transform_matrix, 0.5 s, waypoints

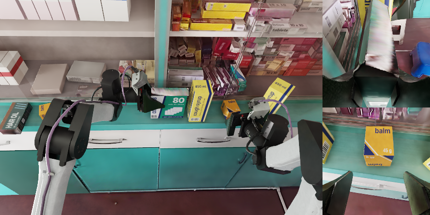R 455 -314 942, 95 15 -27, 16 -99 0, 86. L 504 -16 995, 1 -100 0, -100 -1 -1, 35. Camera -8 14 1591, 63 -4 -78, -2 -100 3
right matrix: 0.266 0.157 0.951 0.455 0.042 -0.988 0.151 -0.314 0.963 0.000 -0.269 0.942; gripper: 0.086
left matrix: -0.005 -1.000 0.014 0.504 0.002 -0.014 -1.000 -0.016 1.000 -0.005 0.002 0.995; gripper: 0.035

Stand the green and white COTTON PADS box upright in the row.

right gripper: 0.087
left matrix: 0.005 -1.000 0.028 0.504 0.000 -0.028 -1.000 -0.015 1.000 0.005 0.000 0.987; gripper: 0.030
